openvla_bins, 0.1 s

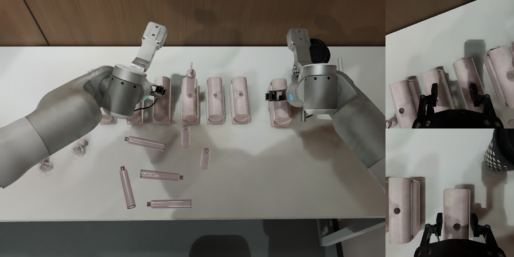R 225 -79 918, -2 -3 100, 100 -1 2, 45. L -110 -106 899, 5 -16 99, 94 33 1, 53. Camera 872, 2 -42 -91

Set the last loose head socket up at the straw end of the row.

122 128 131 128 128 128 0 123 131 126 128 126 141 191
